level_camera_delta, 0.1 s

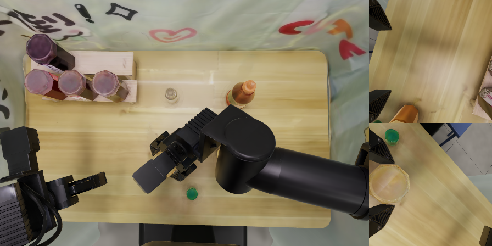R -78 668 -63, -34 89 -29, -65 0 76, 70. L -266 592 -104, 0 100 0, 96 0 28, 95. Camera 785, -4 100 7, 100 4 0

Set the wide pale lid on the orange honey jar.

R500504499500500500459 L500500500500500500501
